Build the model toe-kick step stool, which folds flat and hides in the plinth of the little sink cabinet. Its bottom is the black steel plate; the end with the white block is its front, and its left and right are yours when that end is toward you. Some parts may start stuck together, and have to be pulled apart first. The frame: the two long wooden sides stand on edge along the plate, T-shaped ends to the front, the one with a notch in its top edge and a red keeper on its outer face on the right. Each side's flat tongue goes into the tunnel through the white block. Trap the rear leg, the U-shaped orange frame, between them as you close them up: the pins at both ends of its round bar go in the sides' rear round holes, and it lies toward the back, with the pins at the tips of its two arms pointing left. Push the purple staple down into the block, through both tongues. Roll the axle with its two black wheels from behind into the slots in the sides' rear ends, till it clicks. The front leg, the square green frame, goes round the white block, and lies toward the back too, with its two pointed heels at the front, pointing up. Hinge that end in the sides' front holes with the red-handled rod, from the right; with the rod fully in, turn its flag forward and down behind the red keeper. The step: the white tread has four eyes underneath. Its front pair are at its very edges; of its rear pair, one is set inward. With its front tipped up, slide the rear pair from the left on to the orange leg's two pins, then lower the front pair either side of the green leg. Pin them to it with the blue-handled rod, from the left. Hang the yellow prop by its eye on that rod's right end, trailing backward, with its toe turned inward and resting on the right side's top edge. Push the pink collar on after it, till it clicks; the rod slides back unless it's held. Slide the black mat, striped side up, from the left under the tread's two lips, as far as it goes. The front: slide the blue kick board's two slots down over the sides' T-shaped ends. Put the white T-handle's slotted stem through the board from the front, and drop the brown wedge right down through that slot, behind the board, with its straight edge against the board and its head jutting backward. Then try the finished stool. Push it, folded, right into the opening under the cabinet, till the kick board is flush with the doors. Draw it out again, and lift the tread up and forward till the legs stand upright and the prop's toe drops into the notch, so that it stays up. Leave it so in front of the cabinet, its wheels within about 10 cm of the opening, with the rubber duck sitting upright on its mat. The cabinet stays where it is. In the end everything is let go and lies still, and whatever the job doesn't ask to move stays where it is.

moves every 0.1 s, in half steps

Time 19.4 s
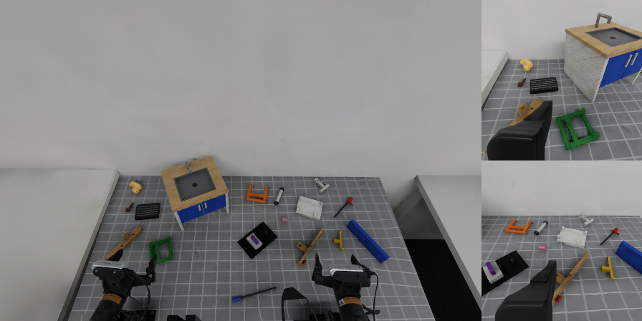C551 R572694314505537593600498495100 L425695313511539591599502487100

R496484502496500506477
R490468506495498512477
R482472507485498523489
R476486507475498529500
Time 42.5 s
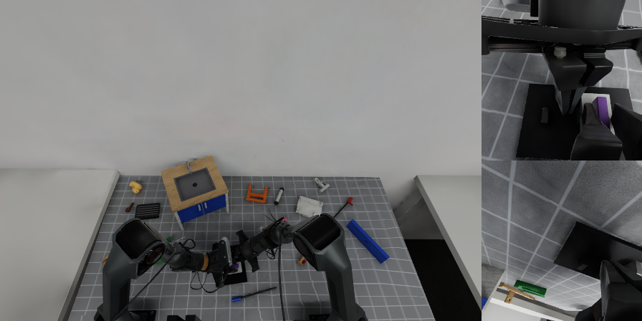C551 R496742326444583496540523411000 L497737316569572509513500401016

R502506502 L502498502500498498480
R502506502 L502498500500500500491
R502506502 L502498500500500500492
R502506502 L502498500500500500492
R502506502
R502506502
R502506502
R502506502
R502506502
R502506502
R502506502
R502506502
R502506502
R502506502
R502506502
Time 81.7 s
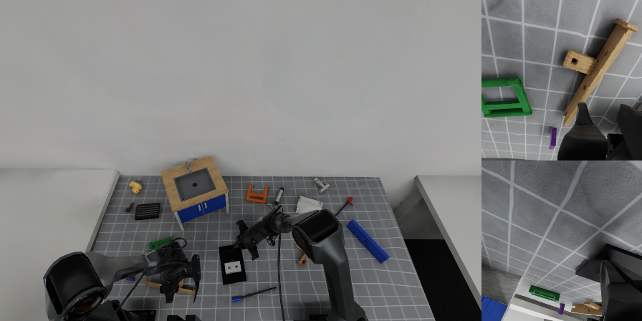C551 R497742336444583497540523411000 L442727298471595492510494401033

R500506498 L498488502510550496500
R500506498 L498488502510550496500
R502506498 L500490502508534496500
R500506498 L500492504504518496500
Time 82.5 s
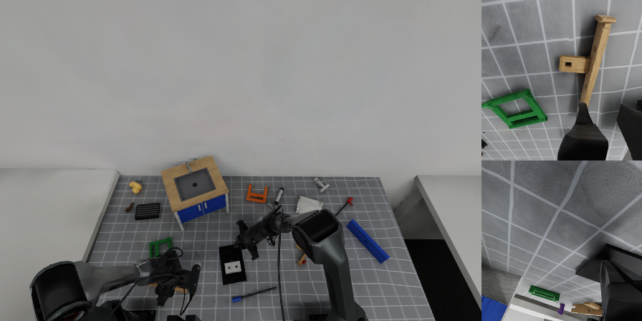C551 R497742336444583497540523411000 L442726298473596502485498401033

R500506498 L500496502
R500506498
R500506498
R500506498
R500506498
R500506498
R500506498
R500506498 L504522502500502500500
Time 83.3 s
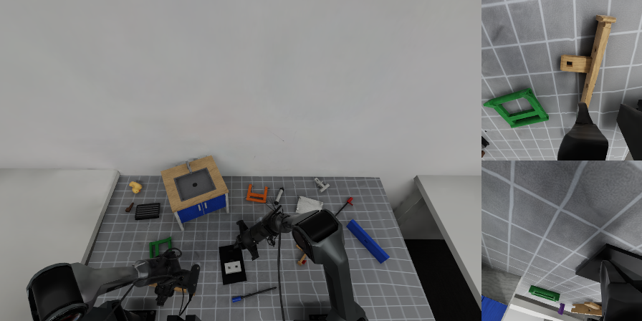C551 R497742336444583497540523411000 L442725299473596503484499401033

R500506498 L508542502500504502500
R502506498 L506540500
R500506498 L502540500
R500506498 L494538500
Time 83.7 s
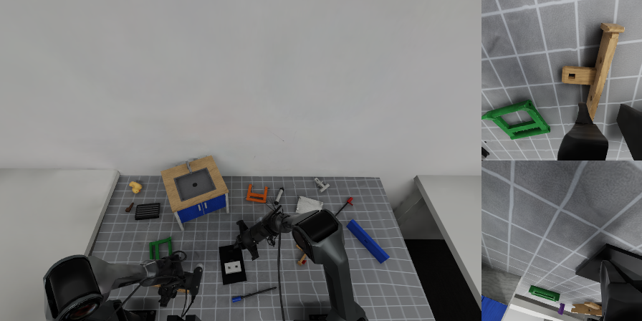C551 R497742336444583497540523411000 L443731299474597504482500402033

R500506498 L492534498
R502506498 L492530500
R502506498 L490526500
R500506498 L490524500
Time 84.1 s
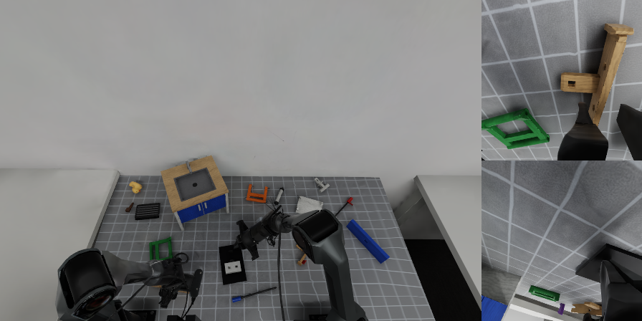C551 R497742336444583497540523411000 L443736299474596505481500402033

R500506498 L490522499
R502506498 L490522499
R502506498 L488522499
R500506498 L490518499
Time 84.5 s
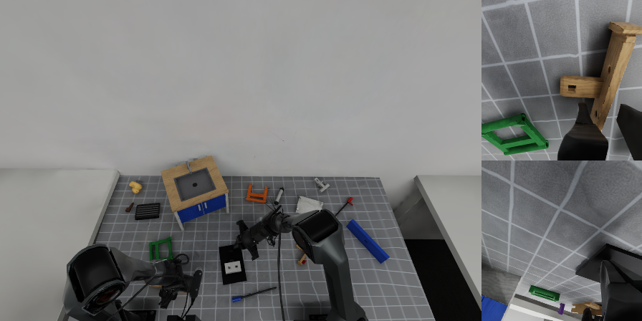C551 R497742336444583497540523411000 L442738299474597505481500402033

R500506498 L492512498
R502506498 L492508498
R502506498 L492506498
R500506498 L492506498
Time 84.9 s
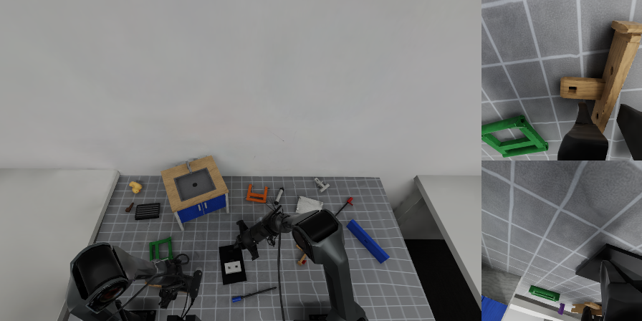C551 R497742336444583497540523411000 L442739299474596504481499402033

R500506498 L494504498
R500506498 L496502498
R502506498
R502506498
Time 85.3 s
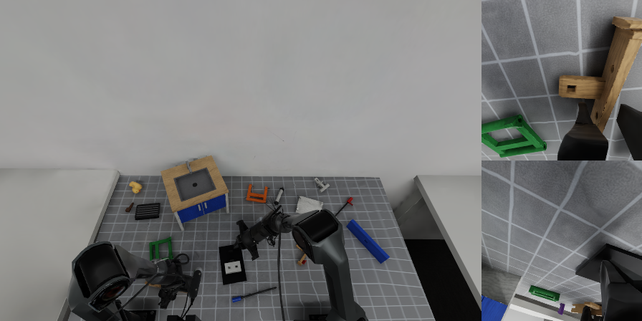C551 R497742336444583497540523411000 L441740299473596504482499402033

R500506498 L500500500500500500467
R500506498 L500500500500500500467
R502506498 L500500500500500500483
R502506498 L500500500500500500494
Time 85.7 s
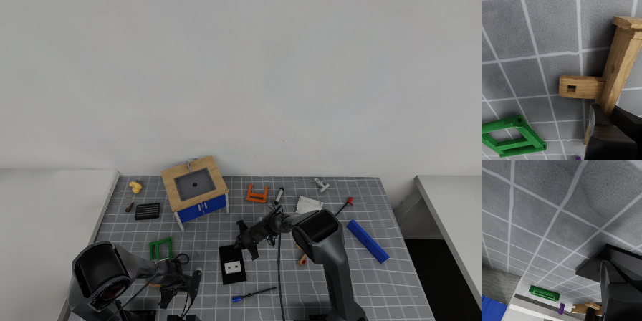C551 R497742336444583497540523411000 L441740299473596504482499402008

R500506498 L500500500500500500493
R500506498 L500500500500500500493
R502506498
R500506498
R500506498
R502506498
R500506498
R500506498
R500506498
R502506498
R502506498
R500506498
R500506498
R502506498
R502506498
R500506498 L502474502500502500493
R500506498 L504448504500504498493
R502506498 L517442515500520498493
R500506498 L531450524498532496493
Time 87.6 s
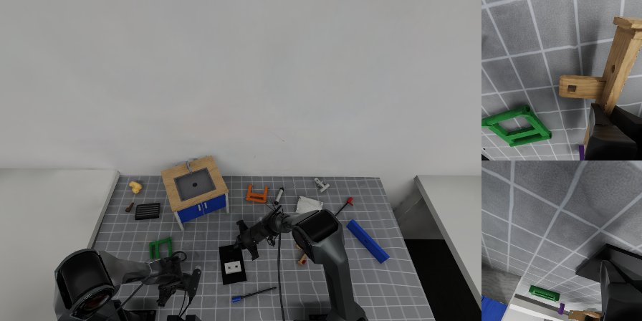C551 R497742336444583497540523411000 L442734300473596505476499403008

R500506498 L540462532498540496493
R500506498 L544468534500544496493
R500506498 L544470534500546496493
R502506498 L544470536500546496493
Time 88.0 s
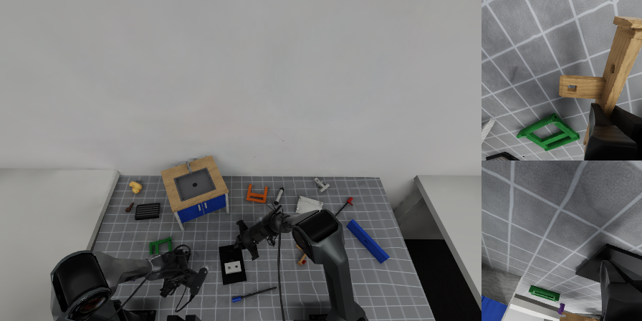C551 R497742336444583497540523411000 L447730306477597510454498411008

R500506498 L546472536500548496493
R500506498 L546474534502546496493
R502506498 L544482532502546498493
R502506498 L544488530502546500493
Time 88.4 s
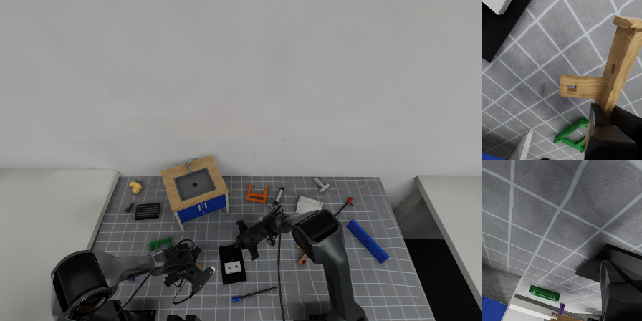C551 R497742336444583497540523411000 L454727311482597515433499425008

R500506498 L545494528502548502493
R500506498 L550500530502550500493
R500506498 L554506529504552500493
R502506498 L557512527504552500493
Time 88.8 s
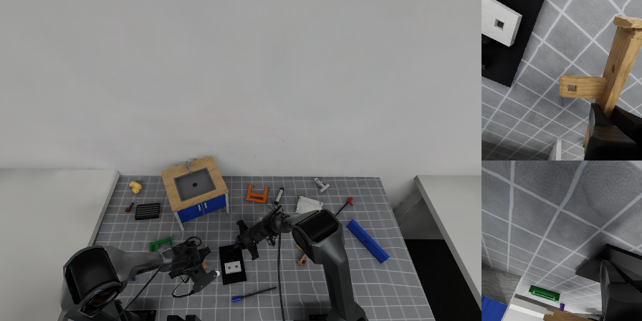C551 R497742336444583497540523411000 L459729315484597519417497445008

R502506498 L559516523506552498493
R500506498 L559520521506552498493
R502506498 L557520517504548498493
R502506498 L551518515504542498493
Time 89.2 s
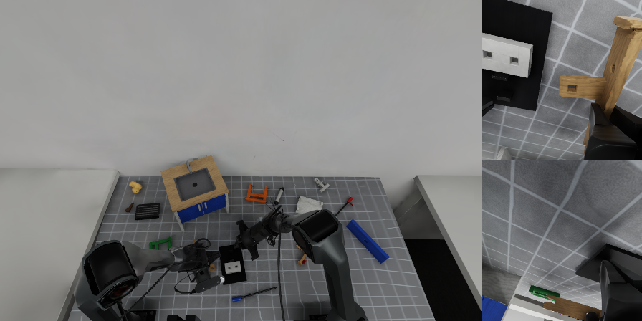C551 R497742336444583497540523411000 L467733318489597523405497468008

R500506498 L545514512504536498493
R502506498 L534506508504524498493
R502506498 L528506507504518498493
R500506498 L524508507502512498493
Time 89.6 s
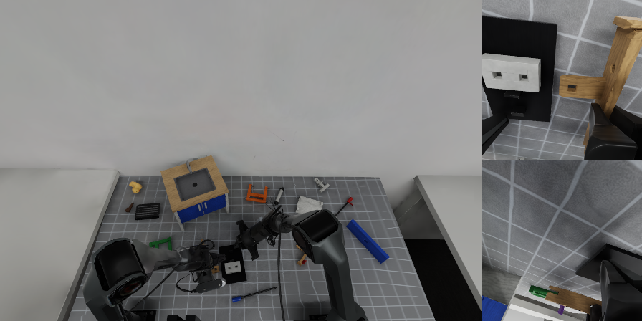C551 R497742336444583497540523411000 L470736319492597525402497479008

R500506498 L524510507502510498493
R502506498 L526510507502510498493
R502506498 L524508505504510498493
R500506498 L524508505504510498493
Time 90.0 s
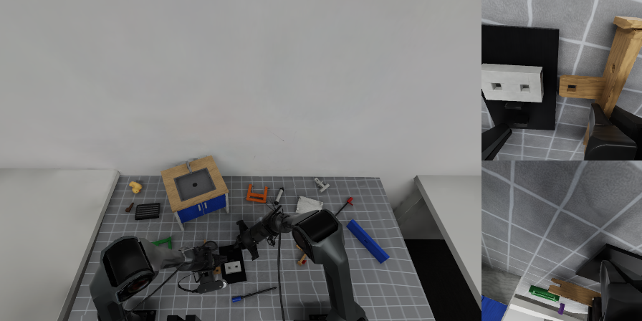C551 R497742336444583497540523411000 L471739319492596525401496483008

R500506498 L522504505502508496493
R502506498 L518500505502506496493
R502506498 L516496505
R500506498 L514494505
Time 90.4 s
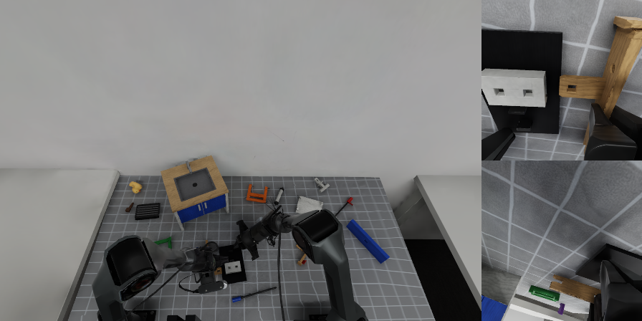C551 R497742336444583497540523411000 L472740319493597525401497485008

R502506498 L514494503
R500506498 L512494503
R500506498 L510496503
R502506498 L508496502
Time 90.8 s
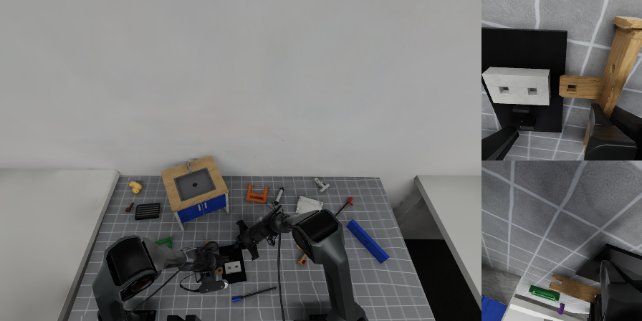C551 R497742336444583497540523411000 L473739320494596526401498485008

R502506498 L506498502
R500506498
R500506498
R502506498
R502506498
R500506498
R502506498 L502502502502496500493
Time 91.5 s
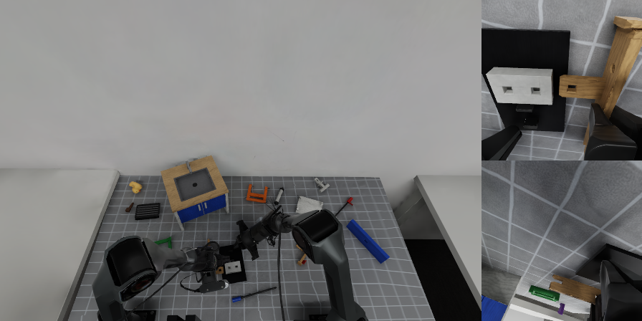C551 R497742336444583497540523411000 L474739320495596526401498486008

R500506498 L506506504502494498493
R500506498 L504506504502494498493
R502506498 L502504502
R502506498
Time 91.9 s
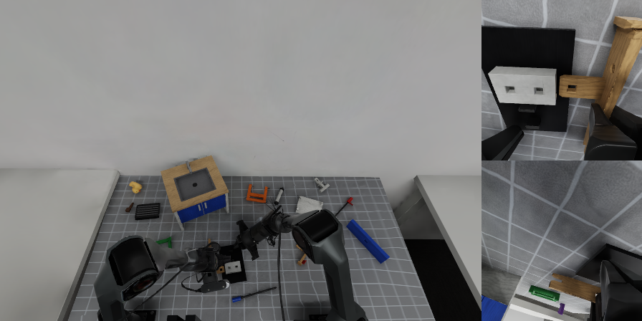C551 R497742336444583497540523411000 L475740320495596527401499486008

R500506498
R500506498
R500506500
R500506498 L506502500
R502506498 L512500501
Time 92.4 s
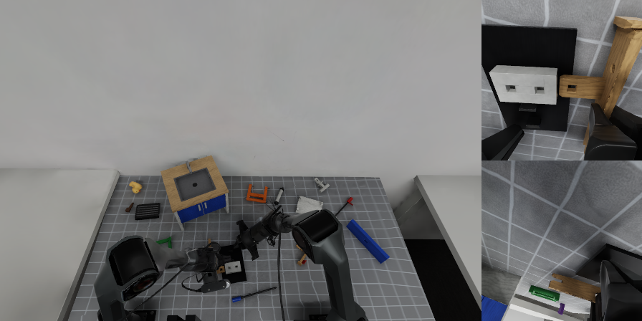C551 R497742336444583497540523411000 L475740320495596528401499485008

R500506498 L518500503
R500506498 L518500501
R502506498 L522500503
R500506498 L526502503
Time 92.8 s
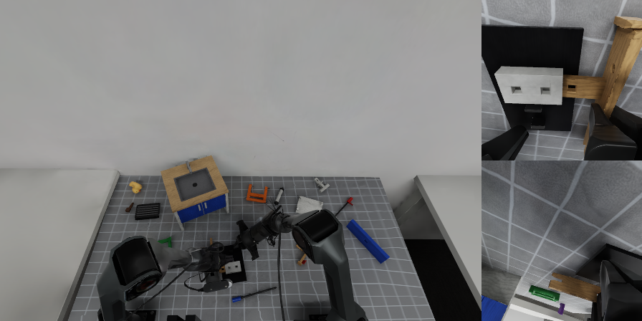C551 R496742336444583497540523411000 L477739321493596528401497486008

R500506498 L530502502
R500506498 L530500502498496496493
R502506498 L520500501
R502506498 L514500499
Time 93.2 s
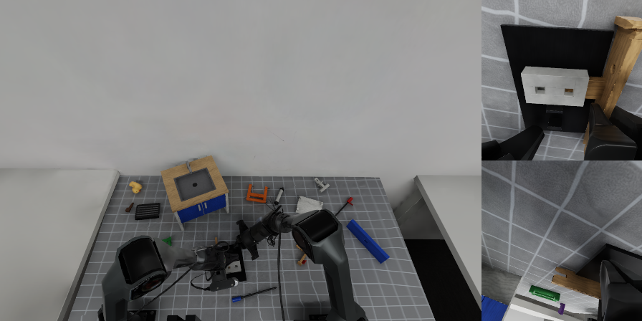C551 R496742336444583497540523411000 L481740322495596528401500484008

R502506498 L514500499
R502506498 L512498499
R502506498 L510498500
R502506498 L506498500
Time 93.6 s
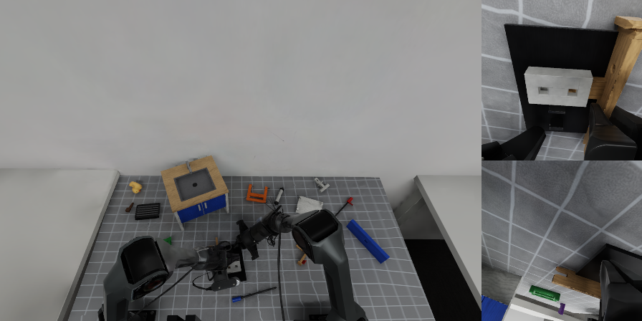C551 R496742336444583497540523411000 L482740322493596527401498483008

R502506498 L506498500
R502506498 L506500500
R502506498 L502500498
R502506498 L500500498
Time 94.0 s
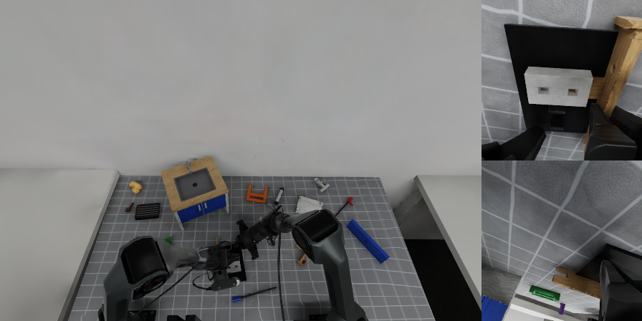C551 R496742336444583497540523411000 L482740322493596527401498483008

R502506498
R502506498
R502506498
R502506498
R502506500
R502506498
R502506498
R502506498
R502506498
R502506498
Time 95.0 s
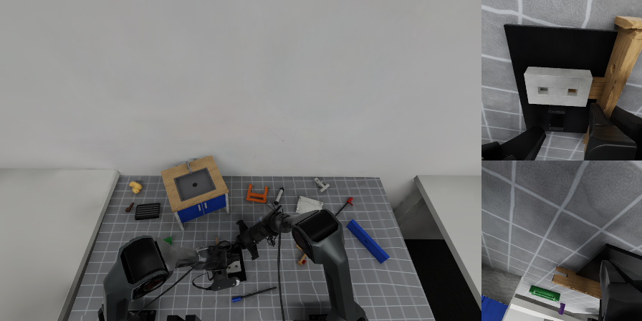C551 R496742336444583497540523411000 L482740322494596527401498483008

R502506498
R502506498
R502506498
R502506498 L500500498500500498517
R502506498 L500500498500500498517
R502506498 L498498500500500500512
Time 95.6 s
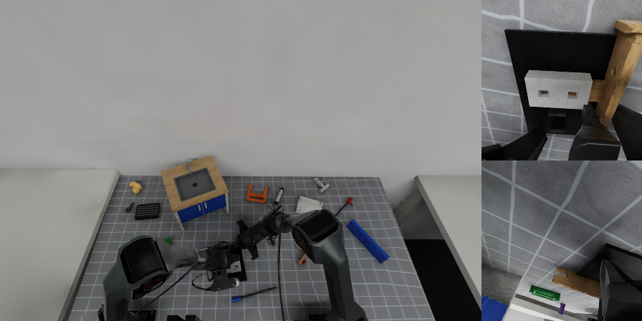C551 R496742336444583497540523411000 L482740321496596527401500484023

R502506498 L496496502
R502506498 L496496502
R502506498 L496496502
R506480496 L498480498
R508454496 L500464494
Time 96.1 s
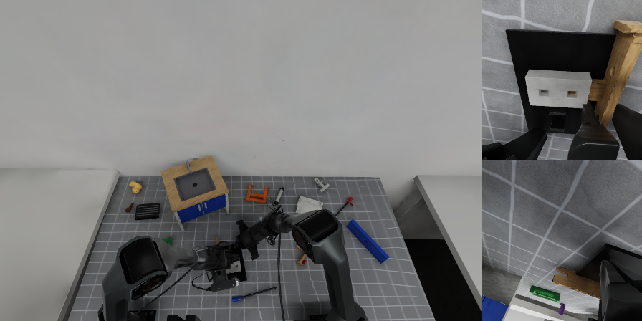C551 R497742336445583496539522411000 L482739321496596527401500484024

R527444477500498498500 L501456490
R542436462504494500500 L500458490
R550436453504492502500 L498462490
R549444445504490504500 L496476494
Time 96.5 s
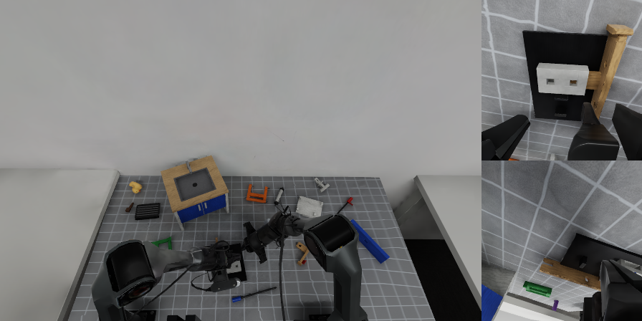C551 R505735330447585496541521411000 L483733319497596527401501484024

R549448439504488504500 L496486496
R549452435506486504500 L496494498
R530460454506488504500 L496496500
R524460451508482504500 L496496500
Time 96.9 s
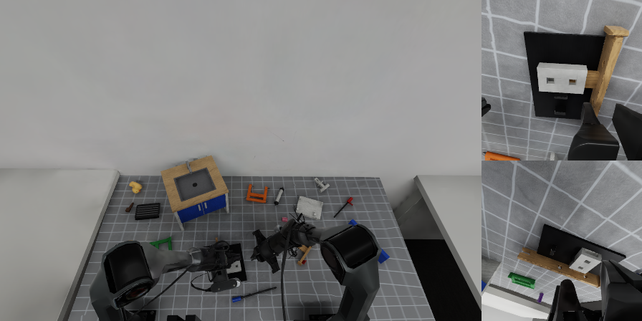C551 R513731321448586495545522414000 L483732319496596527401501484024

R525456443510474501500 L496496502
R527456437510470501500 L496496502
R525456435512464499500 L498498500
R523456435514458497500
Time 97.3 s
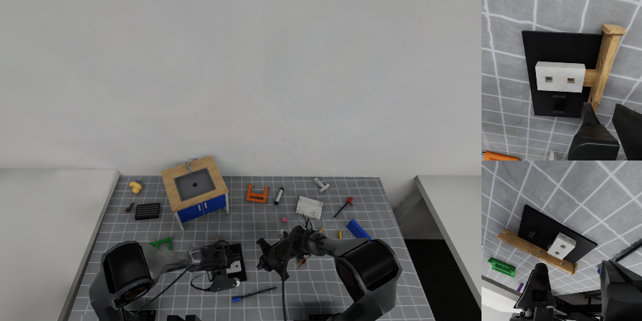C551 R517726312451587492558526423000 L483731319495596527401500484024

R523458439516454495500
R521462443518454493500
R524464451518454491500 L508500498500494494540
R526466457517456489500 L516498495497490488540
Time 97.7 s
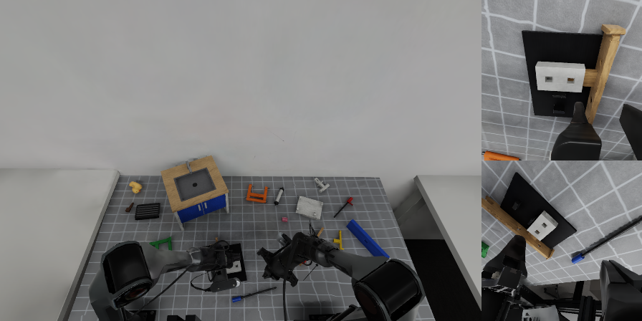C551 R521721305458590490576529442000 L483731319495596527401500483049

R530468462519456487500 L530496493495480478540
R532470464519458487500 L540494490493472470540
R537472470521458485500 L548490492490466466528
R541474476523460485500 L550488496490464464510
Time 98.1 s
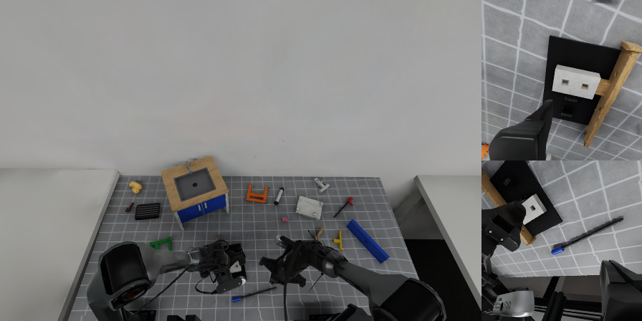C551 R526718300467594491589528465000 L488731317504597523405511470099

R545474482525462483500 L550484500490464464500
R547472488527464483500 L552482503492464462500
R548472496529466481500 L553480509492462462500
R550472500531466480500 L553480513492462462500
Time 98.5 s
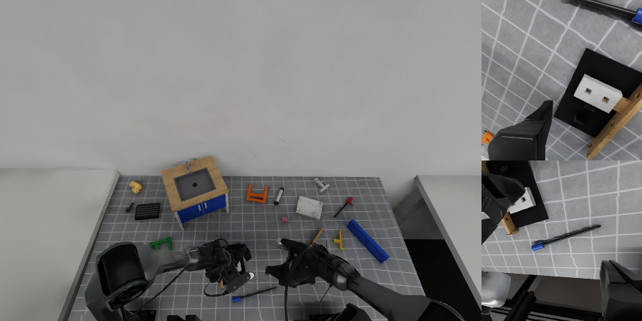C551 R533714299478598500597522488000 L495729315518596520416525452099

R550470507533468480500 L553480519492460464500
R551468511533470480500 L553480523492460464500
R547466518533474480500 L551480525492462466500
R543468518531480482500 L545486526493466470500
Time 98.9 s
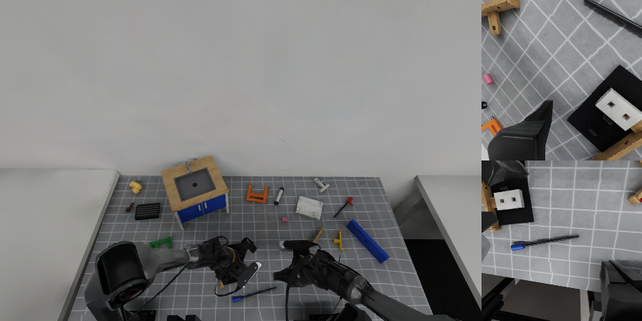C551 R540710301487598514599512508000 L503725317531593520432536436099

R537472516527484487500 L537492524495472474500
R531474514524488491500 L527498525495476480500
R525476513520492493500 L521502523497480484500
R521478511516494493500 L517502521497482488500
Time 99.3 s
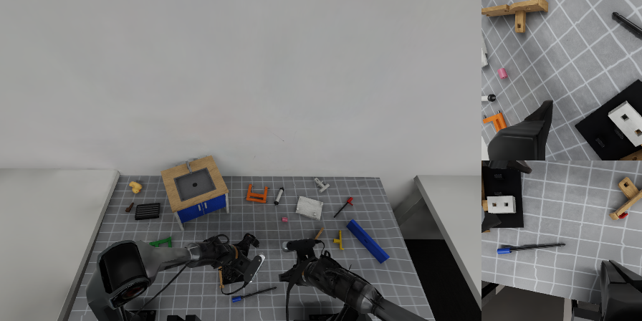C551 R544707304492597524599505516000 L508724319537590522443541428099

R519480511516494495500 L517504521497484488500
R518480509514494495500 L517504519497484488500
R518480509514494495500 L515504519497484488500
R516482507514496495500 L513502519498486490500
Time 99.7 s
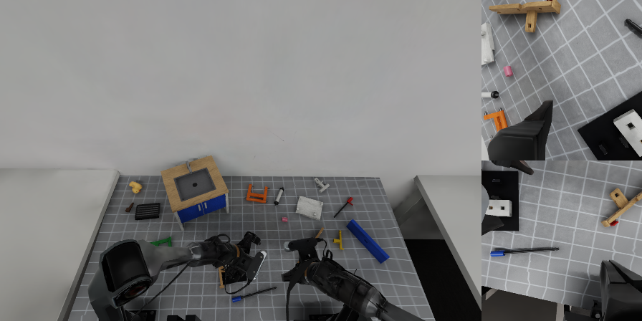C551 R546705305493595530598501519000 L510723321540589522450542424099

R512486505510498498500 L509504518500490494500
R510488503506500500500 L505506516500492496500
R508490502 L503506514500494498500
R508490500 L503506512
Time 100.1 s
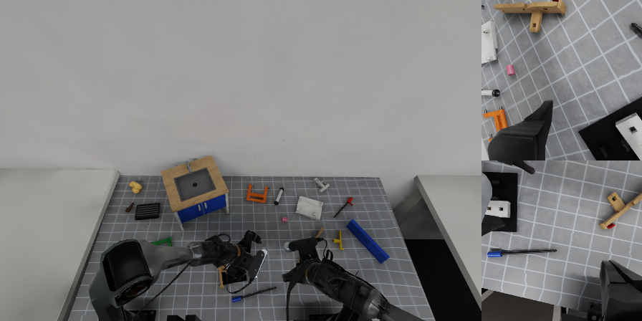C551 R546705306494595532598499521000 L511723321541588523453542423099

R506490500 L501506512
R506490500 L499508512
R506494500 L500506510
R504496502 L500504506
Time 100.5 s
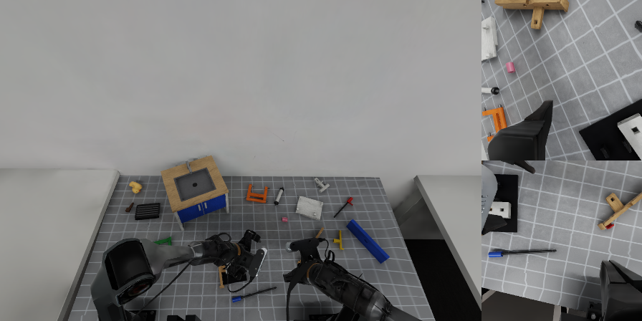C551 R547704305493594533598500520000 L511724322541588523454542422099

R502498502
hold
hold
hold
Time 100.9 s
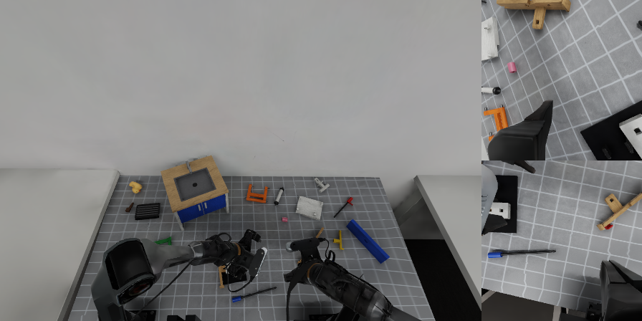C551 R547704306493594533598500520000 L511724322541588524454543422099

hold
L515498513498488490500
L529494527495476480500
L540490536495466474500
L542488542493462470500
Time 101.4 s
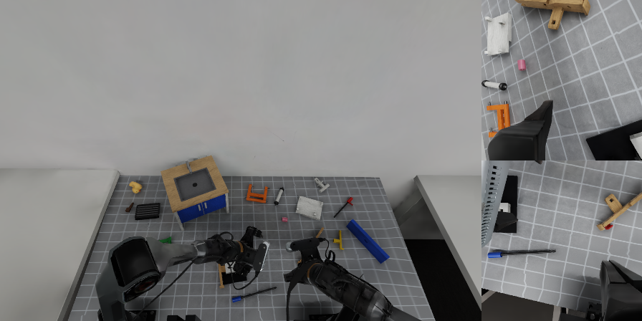C551 R547704306493594533598500520000 L515724326546584528468545417099

L538488544493460470500
L536488546493460470500
L530488549493460470500
L528488549493460470500
